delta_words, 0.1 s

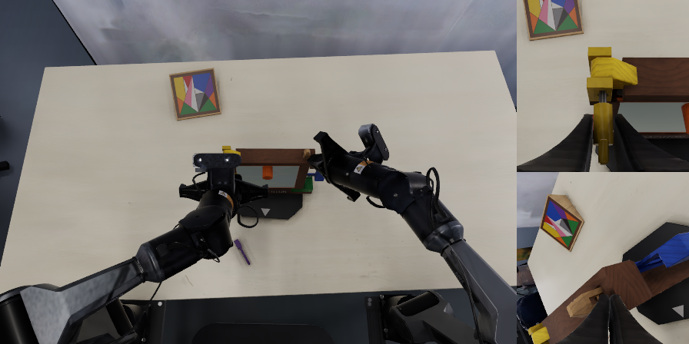R 111 679 298, -50 68 53, 49 73 -47, 0. L -72 684 267, -2 70 71, 100 3 0, 12. Camera 907, -1 93 37, 100 1 0

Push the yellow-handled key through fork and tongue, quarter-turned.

R right 1 down 3 near 1 tipnear 1 tipright 1 L away 7 tipaway 0 close 12
